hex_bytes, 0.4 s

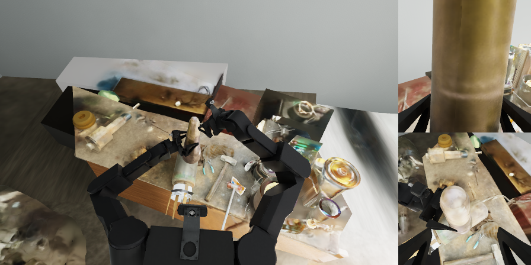R 39 662 579, -60 64 48, 63 0 78, 80. L -20 809 607, 88 0 48, 48 0 -88, 77. Camera 1152, 1 78 62, 100 -1 0

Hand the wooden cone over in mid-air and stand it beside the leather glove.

8077EE7A581A7E480F33080551E3C89DB81380375A
